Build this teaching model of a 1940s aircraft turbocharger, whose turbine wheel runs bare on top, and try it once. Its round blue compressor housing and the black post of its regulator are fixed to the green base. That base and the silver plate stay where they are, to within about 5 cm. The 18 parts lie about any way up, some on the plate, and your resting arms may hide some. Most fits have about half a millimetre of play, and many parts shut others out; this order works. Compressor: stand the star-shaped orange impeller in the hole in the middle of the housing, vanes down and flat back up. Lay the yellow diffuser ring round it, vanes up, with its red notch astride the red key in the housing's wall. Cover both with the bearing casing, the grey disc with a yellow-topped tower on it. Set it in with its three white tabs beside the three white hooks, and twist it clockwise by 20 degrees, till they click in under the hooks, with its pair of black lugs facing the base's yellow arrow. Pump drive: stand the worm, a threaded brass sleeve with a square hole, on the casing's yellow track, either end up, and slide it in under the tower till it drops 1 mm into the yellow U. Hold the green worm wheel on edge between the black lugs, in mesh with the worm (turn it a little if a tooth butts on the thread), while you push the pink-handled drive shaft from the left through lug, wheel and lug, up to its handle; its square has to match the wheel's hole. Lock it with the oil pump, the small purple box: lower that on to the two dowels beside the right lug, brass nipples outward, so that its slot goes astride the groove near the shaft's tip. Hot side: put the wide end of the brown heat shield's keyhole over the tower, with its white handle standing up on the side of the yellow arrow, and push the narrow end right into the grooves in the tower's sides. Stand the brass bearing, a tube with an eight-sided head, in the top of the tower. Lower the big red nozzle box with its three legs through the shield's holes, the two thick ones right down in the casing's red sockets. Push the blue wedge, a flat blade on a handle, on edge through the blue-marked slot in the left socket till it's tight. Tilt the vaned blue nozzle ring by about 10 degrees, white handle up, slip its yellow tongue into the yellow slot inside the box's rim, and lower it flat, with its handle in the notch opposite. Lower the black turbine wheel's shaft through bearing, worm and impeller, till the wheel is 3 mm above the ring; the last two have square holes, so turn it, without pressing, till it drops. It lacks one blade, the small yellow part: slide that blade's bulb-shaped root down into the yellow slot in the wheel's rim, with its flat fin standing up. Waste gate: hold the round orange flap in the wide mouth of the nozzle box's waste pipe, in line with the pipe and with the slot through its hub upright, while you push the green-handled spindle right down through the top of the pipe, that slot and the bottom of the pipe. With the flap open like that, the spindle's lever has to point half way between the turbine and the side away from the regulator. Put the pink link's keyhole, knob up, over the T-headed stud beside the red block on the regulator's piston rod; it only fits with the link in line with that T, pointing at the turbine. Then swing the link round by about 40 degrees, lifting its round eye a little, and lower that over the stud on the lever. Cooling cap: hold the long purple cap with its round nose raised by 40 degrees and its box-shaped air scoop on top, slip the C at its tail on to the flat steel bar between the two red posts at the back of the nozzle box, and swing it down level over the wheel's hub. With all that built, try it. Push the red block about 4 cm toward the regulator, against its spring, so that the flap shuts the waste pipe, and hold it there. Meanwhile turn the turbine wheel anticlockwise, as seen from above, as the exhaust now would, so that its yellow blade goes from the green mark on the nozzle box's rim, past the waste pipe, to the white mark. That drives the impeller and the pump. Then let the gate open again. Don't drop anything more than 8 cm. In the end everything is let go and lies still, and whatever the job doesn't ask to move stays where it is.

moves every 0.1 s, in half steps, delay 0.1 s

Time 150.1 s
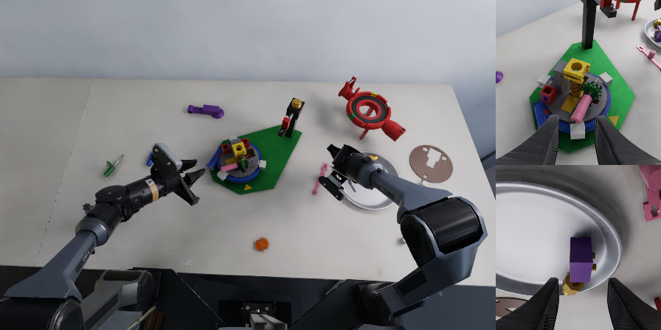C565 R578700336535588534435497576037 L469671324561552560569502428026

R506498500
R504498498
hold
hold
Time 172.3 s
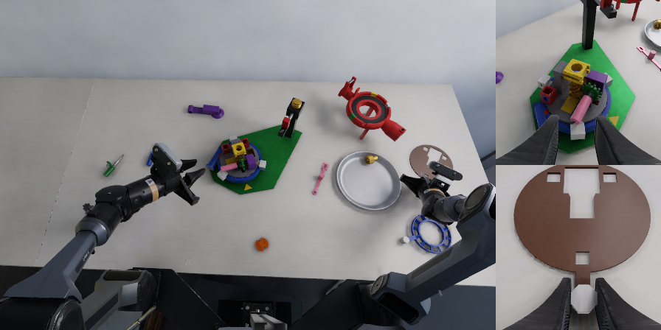C565 R640713333540569560584499445018 L469671324561552560569502428026

hold
hold
R498496496
R496492494496500500490
R496480494
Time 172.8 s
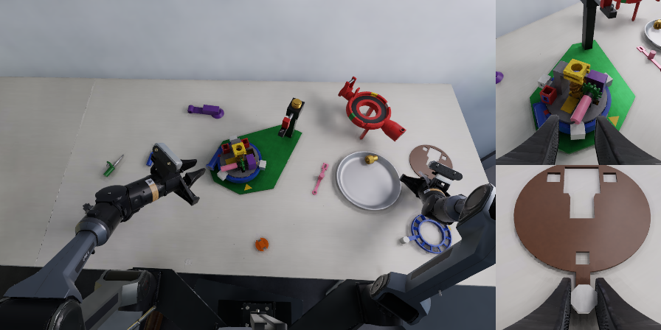C565 R640713333540570560584499446018 L469671324561552560569502428026

R496468494498502502490
R500464498
R502462504504500500490
R503472510506500498490
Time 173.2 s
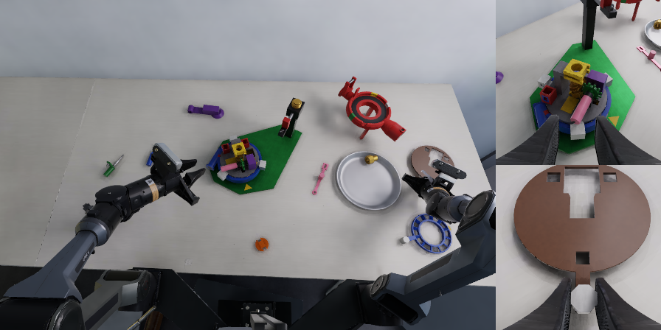C565 R639709331539572558584499445018 L469671324561552560569502428026

R505478512508500496490
R507482512508500496490
R507484512508502496490
R507486510508502496490
R507486512508500496490
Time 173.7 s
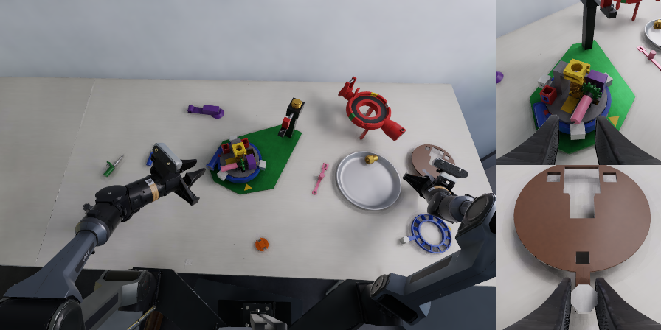C565 R639708332539572558584499446018 L469671324561552560569502428026

R507486512508500496490
R507484512508500496490
R507488510506502498490
R504490506
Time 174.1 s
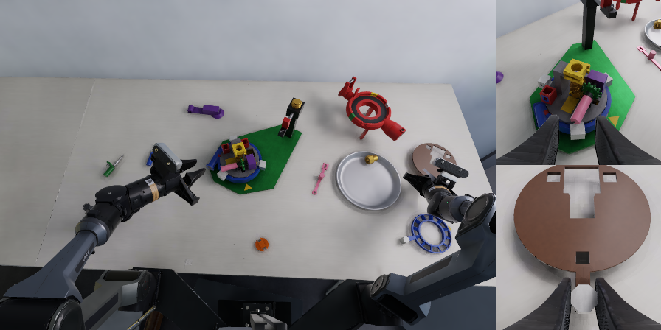C565 R640707332539570559584499446018 L469671324561552560569502428026

R502494504
R502494504
R500498504
hold
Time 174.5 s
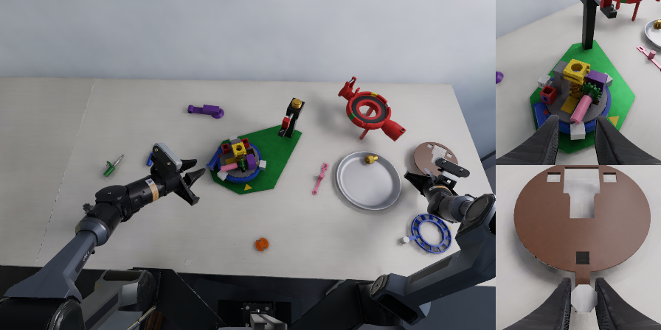C565 R640706333540570560584499445018 L469671324561552560569502428026

hold
hold
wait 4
R502480506504498498490 L481490521510490505500
R505458514510498493490 L460480542523480511500
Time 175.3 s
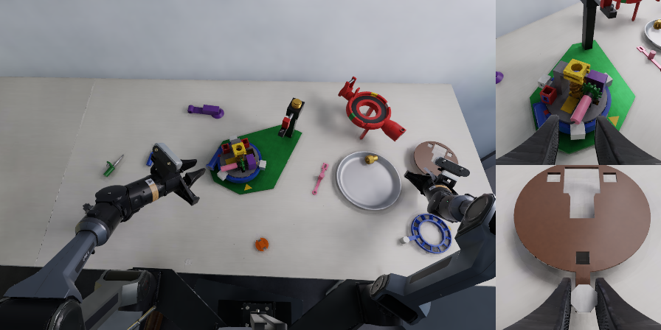C565 R640706333540569560584499445018 L469670325561551561569503428026

R507410526519498487490 L414466571537460524500
R508372536529496482490 L375454587546444533500
R504342538535494478490 L348466573534434542500
R498332532537494478490 L337482551518430543500
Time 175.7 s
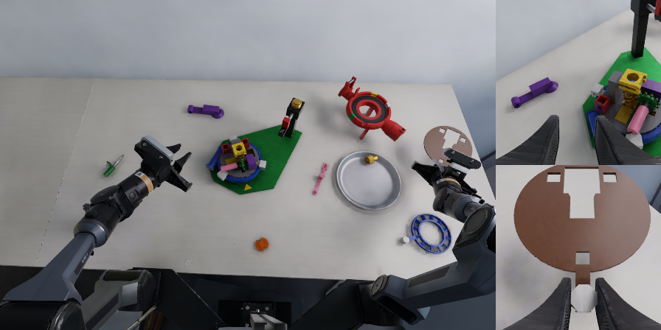C565 R642690338545557569584499446018 L456666335540544580580525446026

R485342525533494482490 L342522505486434539500
R475356521529492486490 L350554466462438534500
R444404529518486499490 L388574432445452523500
R453456521506488504490 L434560436453474513500
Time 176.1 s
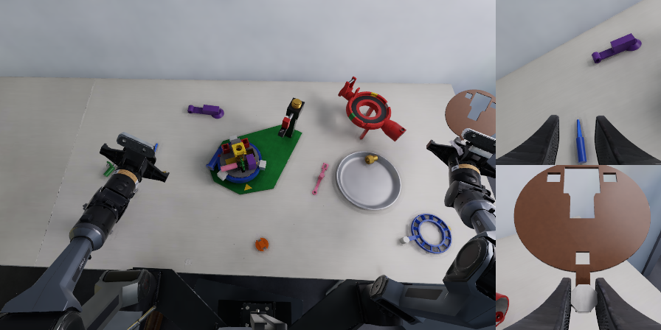C565 R638660344546534582587501450018 L429672335495558581587542475026

R435482528501484510490 L457568416444484505500
R406502537493478514490 L499558416448502493500
R375506551489470519490 L531552414449512481500
R351508550487466519490 L584522435468534466500
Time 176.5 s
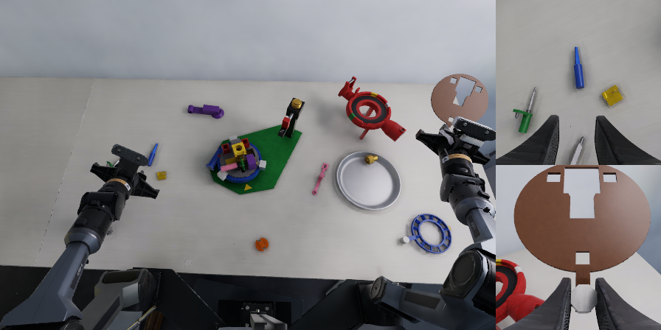C565 R623658351533537587592507462018 L427682321493580560589533467026

R342510545485466517490 L622498455483548455500
R336508535483468513490 L649456476507560448500
R333504527482468507490 L658426489523564441500
R328504512482466503490 L642396502541558442500
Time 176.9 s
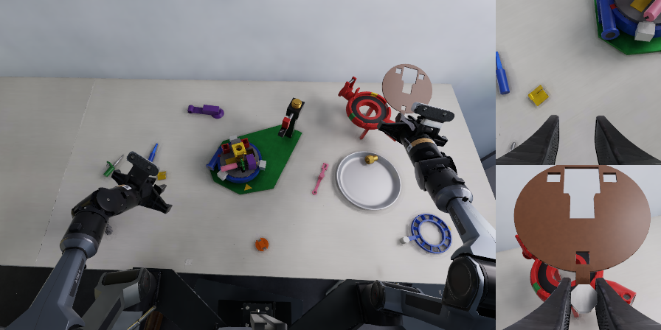C565 R595657358511545589598512482018 L448678316532578553581507441026

R324504500482464503490 L627376511551550445500
R329504488483472511490 L583396513544532459500
R337500479481482519490 L549424511528516472500
R342500465481482515490 L520464505513504485500
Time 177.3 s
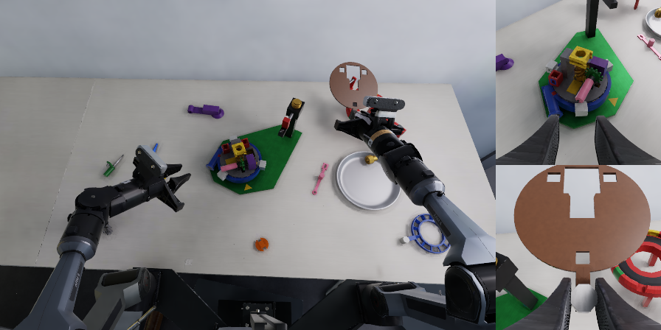C565 R564656358491551585599517500018 L463663319560554559569504428026

R341502453482478505490 L504486502502498494500
R347496443486478499490 L502496498
R352490438490484501490 L502498496
R362476434496490502490 L502498496
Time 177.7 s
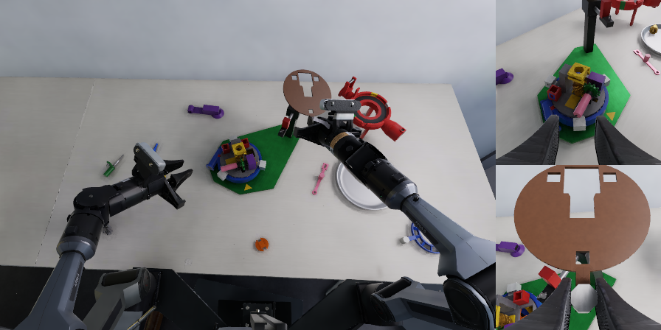C565 R535653349476556580597522513018 L463661319560552561570502429026

R368466429502492504490 L502498496
R378452425508494506490
R381440423515496509490
R402464429512496505490
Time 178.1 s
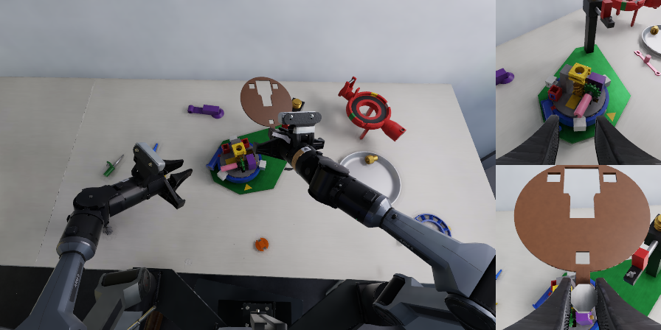C565 R510644335466550579594527523018 L463661319560551561570502429026

R418488438510496499490
R451554455501496482490
R480604471492498468490
R507646478486500459490
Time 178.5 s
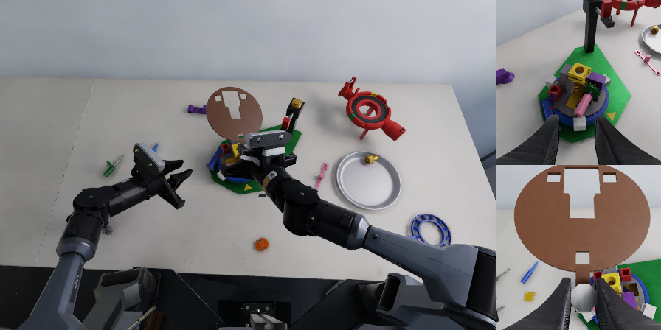C565 R496646325461549578592526530018 L463661319560552561570502429026

R527674478483502451490
R537668478483504455490
R539652480486504461490
R533608488492504470490
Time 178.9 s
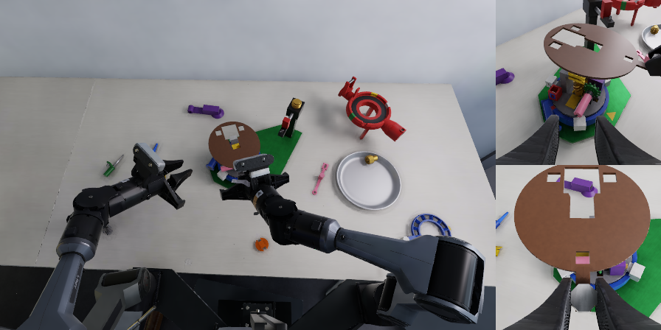C565 R499672320473565571595508529018 L463661319560552561570503429026

R526572495497502478490
R520538499499502486490
R516522503501502490490
R516514503502502492490
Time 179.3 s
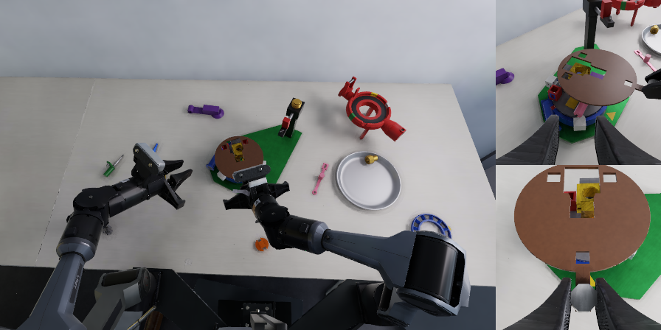C565 R500679319477568569596503529018 L463661319560552561570502429026

R516514503502502492490
R516514503502502492490
R516514503502502492490
R514512503502502492490
R510506503502502494490
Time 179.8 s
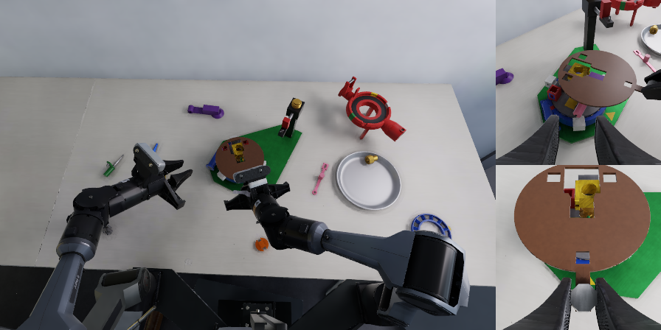C565 R501681319478569569595501530018 L463661319560552561570502429026

R508504504
R506500502
R504500502
hold
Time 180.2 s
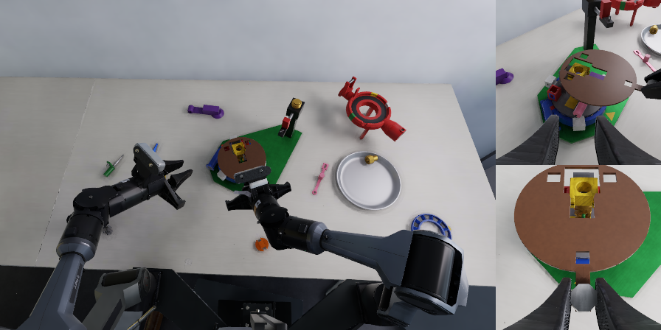C565 R502681319479569570596499529018 L463661319560552561570502429026

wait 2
R498506500500502502490
R498512502500502504490
R498520500
R496526500
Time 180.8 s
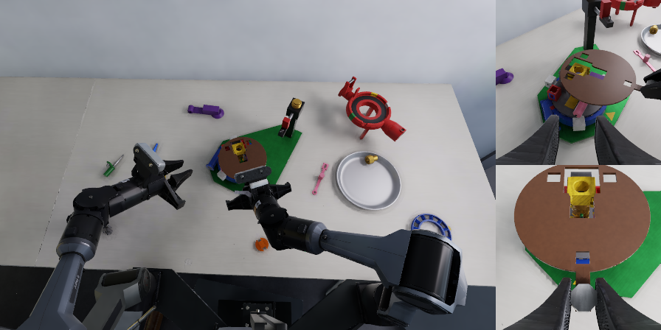C565 R502683320480568571596499528018 L463661319560552561570502429026

R496524498
R496520496498498500490
R496518494
R496516492
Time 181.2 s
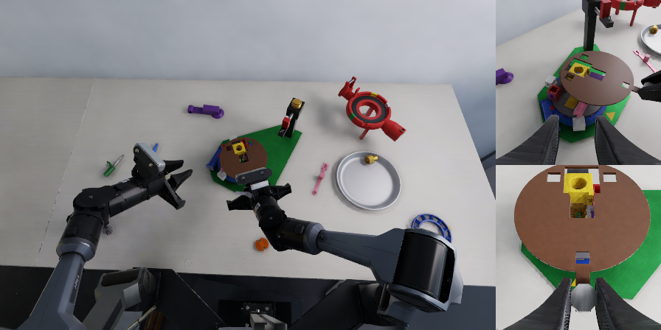C565 R502684320480567572596499527018 L463661319560552561570502429026

R496516492
R496516492
R496516492
R496516492
R498514494
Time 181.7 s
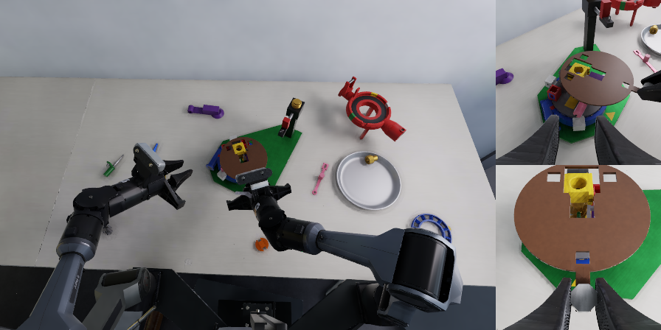C565 R502684320480567572596500527018 L463661319560552561570502429026

R498512494
R498510494
R500508496
R500506496
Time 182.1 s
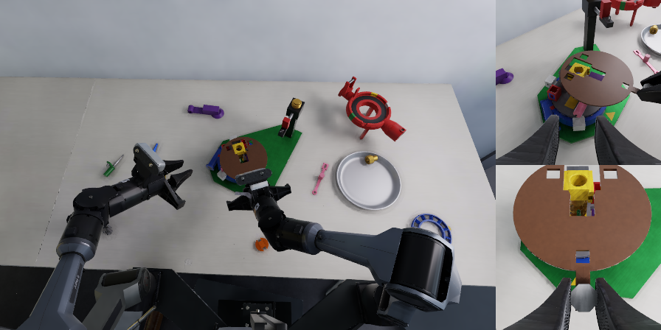C565 R502685320481567571596499527018 L463661319560552561570502429026

R500504496
R500502496
hold
hold
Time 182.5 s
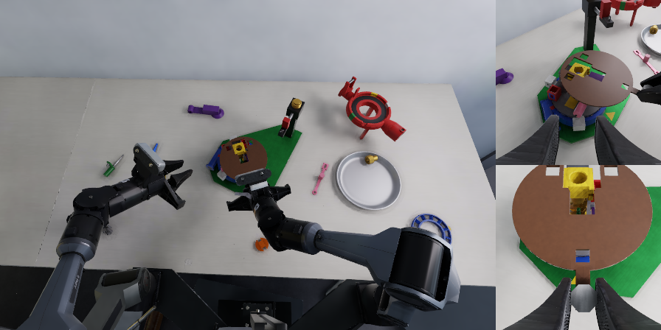C565 R502686320481568571596499527018 L463661319560552561570502429026

hold
R500490506
R500484508
R500484508
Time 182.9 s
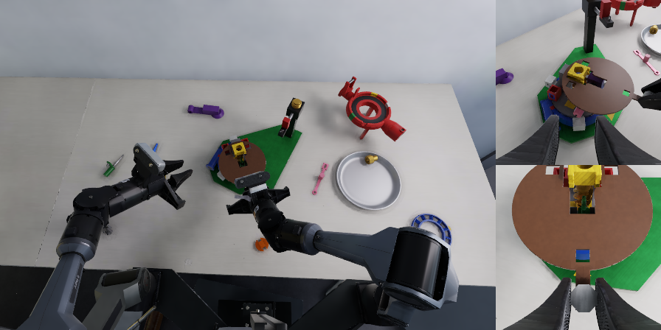C565 R502688318480570569596499529018 L463661319560552561570502429026

R502488506500500498490
R504490504496498494490
R506486508494500494490
R507486510492504496490
R505486510494506500490
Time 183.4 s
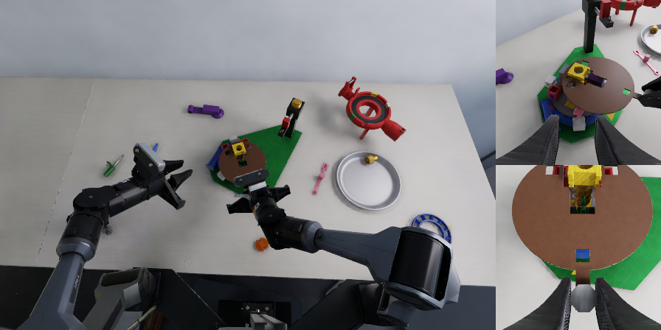C565 R502687318481573566595497530018 L463661319560552561570502429026

R503488510498506504490
R505492510500506504490
R505492510
R505492510
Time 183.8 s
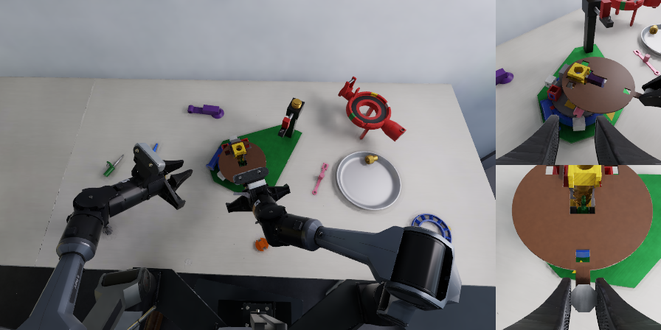C565 R502687319482573565596498529018 L463661319560552561570502429026

R505492510
R505492510
R502494508
R500494506
R500494504
R498494502
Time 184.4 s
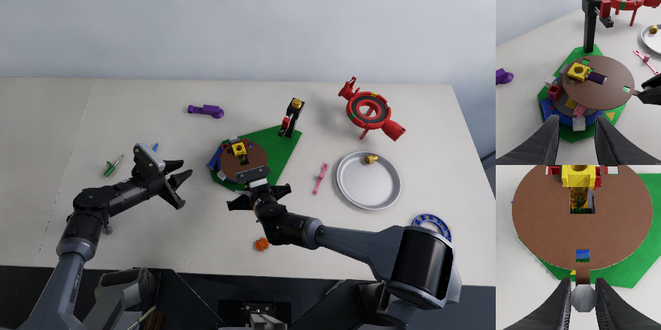C565 R503687319482573566596498527018 L463661319560552561570502429026

R498494502
R498496502
R498496500
R498496500
R498496500
R498496500
R498496500
R498496500
hold
R498496500
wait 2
R494500498500498500490
R492502496500496502490
R492500496
R494502496
R494502498
R494502498
R494502496
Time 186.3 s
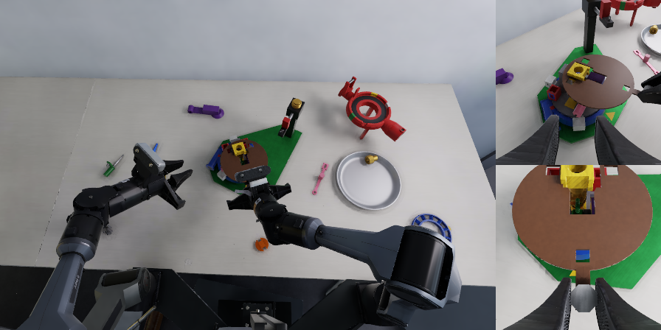C565 R503686320483573566596499527018 L463661319560552561570502429026

R494502496
R494502498
R496502498
hold
R498502498
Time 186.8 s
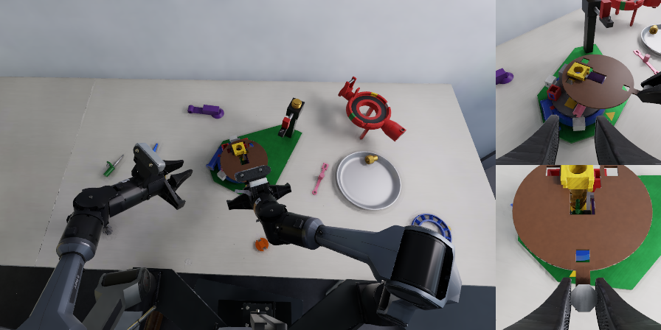C565 R503686320482573566596499527018 L463661319560552561570502429026

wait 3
R496502496
R496502496
R496502496
R496502496
R496502496
R496502496
R496502496
R496502496
R498502498
R504504502
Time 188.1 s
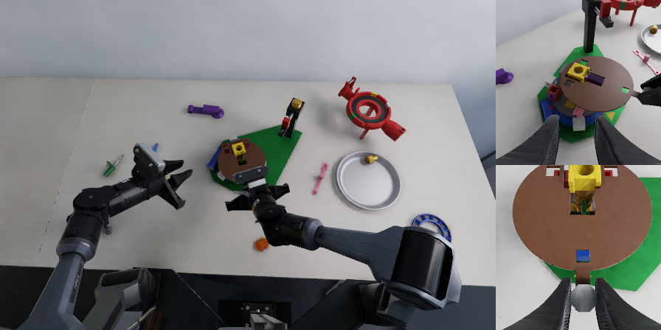C565 R501686319481573566596499529018 L463661319560552561570502429026

R504504502
R504504502
R504504502
R504504500
R502504500
R504504502
R506506504
R506506504
R506504502
R506504502
R506504502
R506506502
R506506502
R506504502
R506504500
R504504500
R504504500
R502504500
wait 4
R498500500502500500490
R498500502
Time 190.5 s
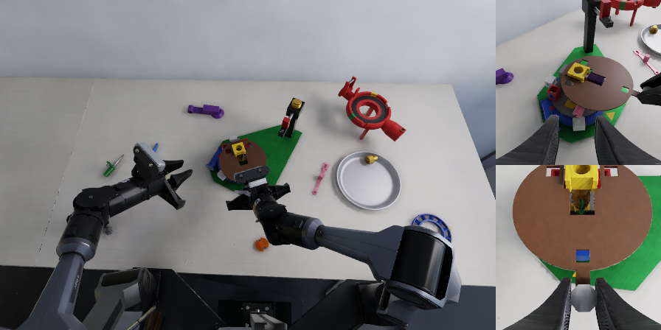C565 R502686320481573566596499528018 L463661319560552561570502429026

R496500502
R496500504
R494498506
R495498510
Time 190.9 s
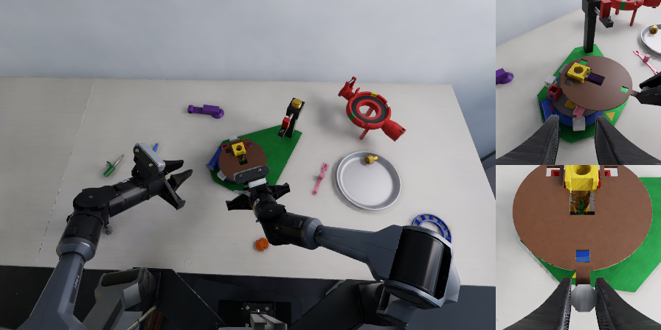C565 R502687320481572566596499528018 L463661319560552561570502429026

R495498512
R495498510
R496498506
R496498506
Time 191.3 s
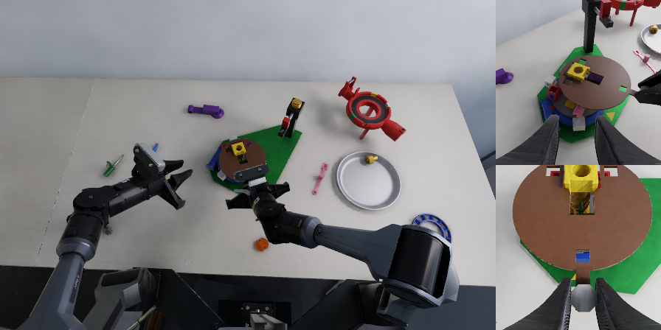C565 R502687320481572566596499528018 L463661319560552561570502429026

R494498506
R494498506
R496498506
R496498506
R496498506
R496498506
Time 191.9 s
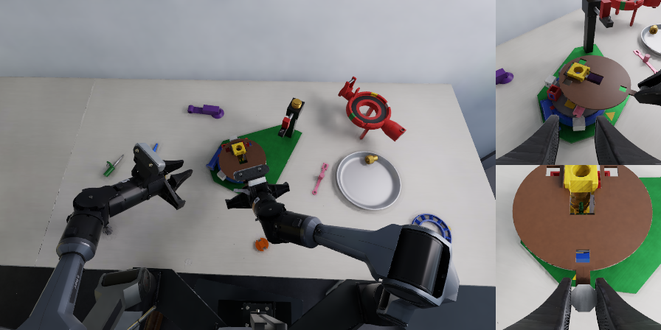C565 R502687320481573566596500527018 L463661319560552561570502429026

R498498506
R498498506
R498498506
R498498506
R498498506
R500498502
R502500498500502500490
R504500494500500498490
R504500492502498498490
R502500492
R501500490
R502500492
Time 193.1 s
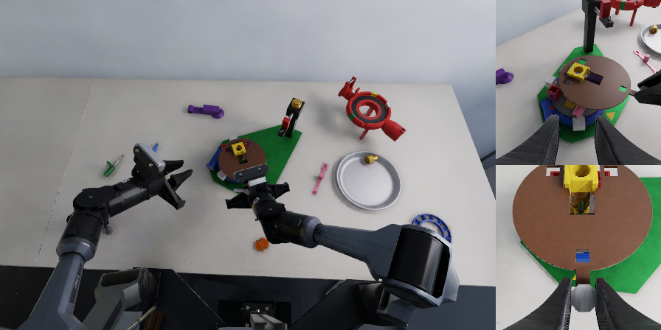C565 R502687321481572566596499528018 L463661319560552561570502429026

R502500492
R502500492
R501500490
R502500492
R502500494
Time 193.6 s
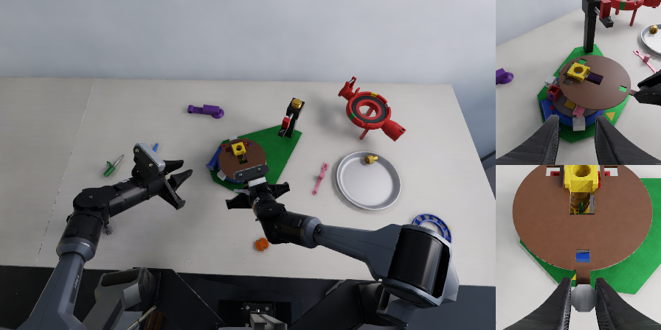C565 R502687320481572566596499528018 L463661319560552561570502429026

R502498494
R502498496
hold
hold
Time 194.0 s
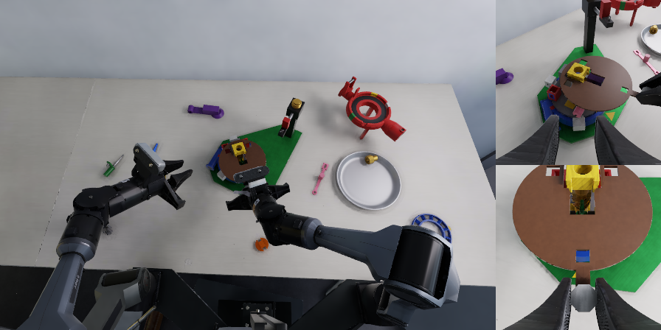C565 R502687320481572566596499529018 L463661319560552561570502429026

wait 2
R498500502
R498498502498500502490
R496498506
R495500510
R495500512
R495498516
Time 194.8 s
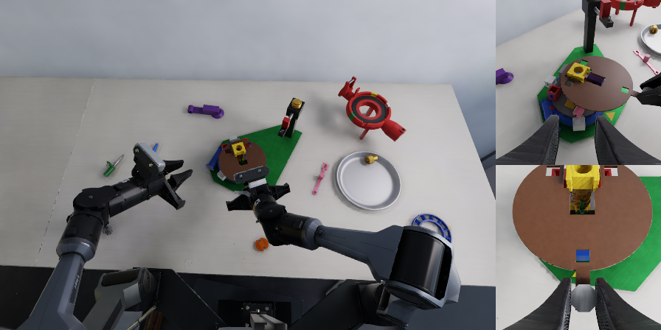C565 R502687320481573566596499529018 L463661319560552561570502429026

R495500514
R495500512
R495500510
R495500510
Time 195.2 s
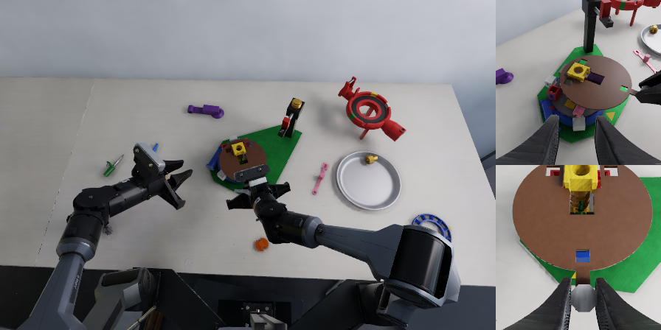C565 R502687320481573566596499529018 L463661319560552561570502429026

R495500510
R494500506
R496500504
hold
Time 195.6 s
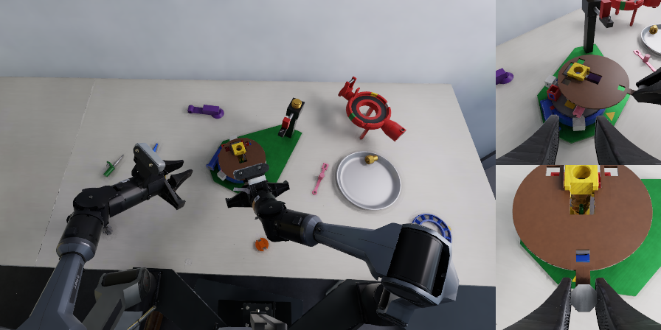C565 R501687321481573566596499529018 L463661319560552561570502429026

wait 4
R500500502
R498500504
R496500506
R496500508
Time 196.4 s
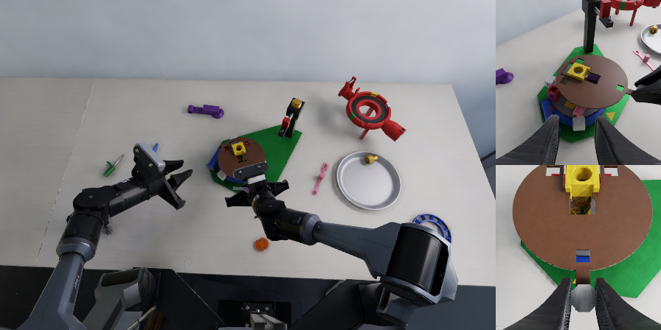C565 R501687322481573566596499529018 L463661319560552561570502429026

R497500510
R498500508
hold
hold
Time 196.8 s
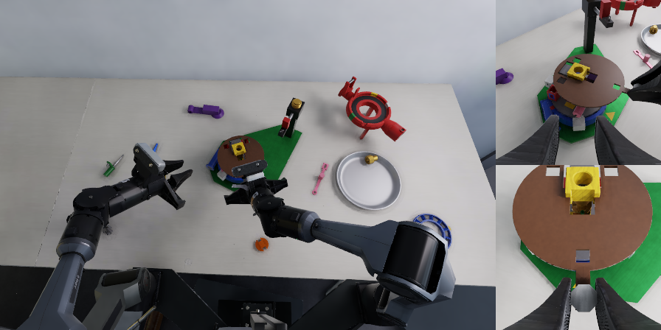C565 R501687323481573566596499529018 L463661319560552561570502428026

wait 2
R500500502
R498500506
R498500506
R498500506
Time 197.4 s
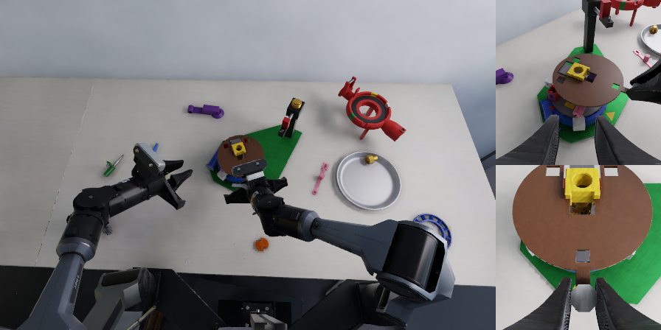C565 R500687324481573566596499529018 L463661319560552561570502428026

R498500506
R496500508
R496500508
R498500508
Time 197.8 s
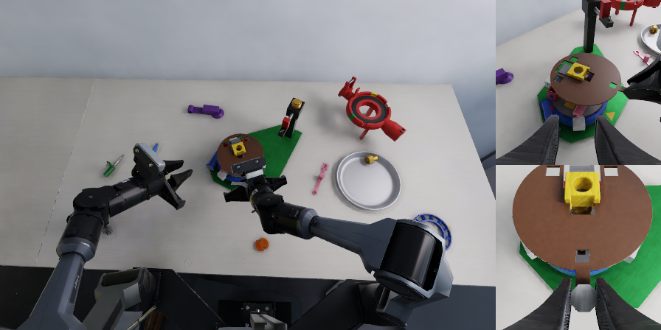C565 R500687325481573566596499528018 L463661319560552561570502428026

R498500506
hold
hold
hold
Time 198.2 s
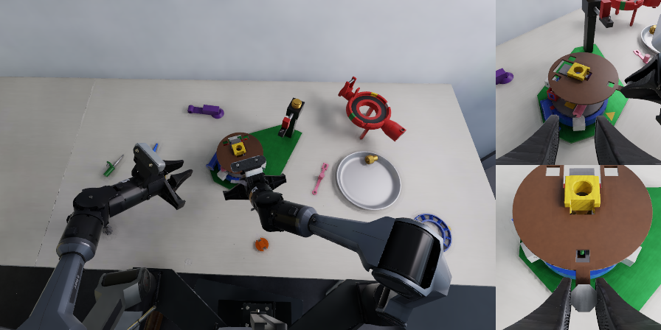C565 R500687326481573566596499529018 L463661319560552561570502428026

hold
R498500504
R496500508502498500490
R497500510
R495500512
R497500512
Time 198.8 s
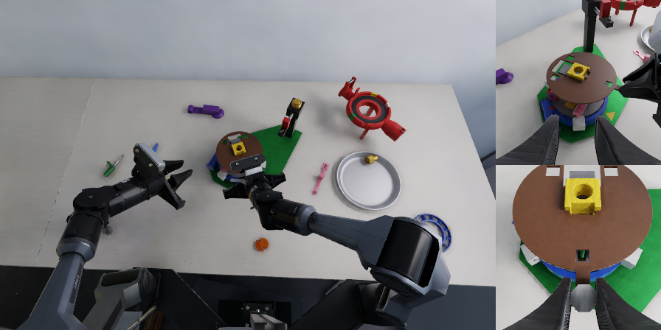C565 R499687327481573566596500529018 L463661319560552561570502428026

R497500512
R498500508
R498500504
hold
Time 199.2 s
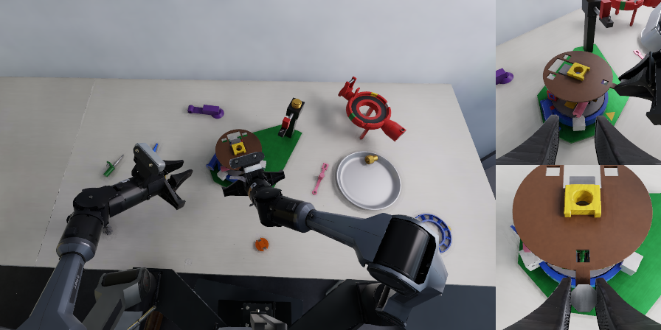C565 R499687329480572566596499529018 L463661319560552561570502428026

hold
R500498502500500500514
R500498502500500500512
R500500500500500500508
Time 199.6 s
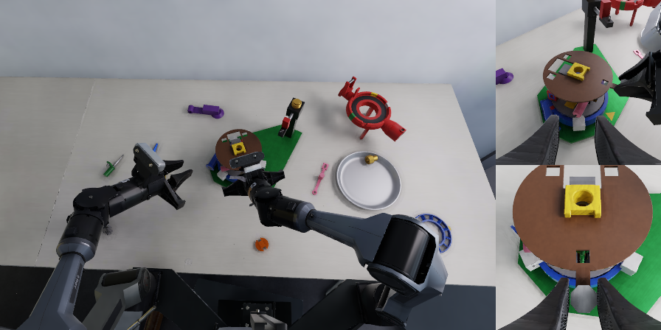C565 R499686329480572566596499529029 L463661319560552561570502428026

R500500500
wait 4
R504496494500502498500
R507494490
R513482479500502496500
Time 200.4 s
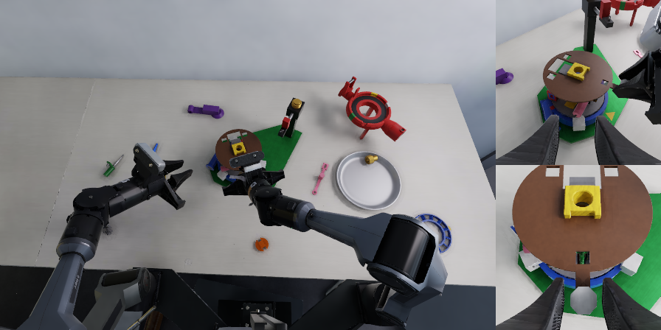C565 R499687329481573566596500529029 L463661319560552561570502428026

R516470471
R518466467
R518470467
R513482477
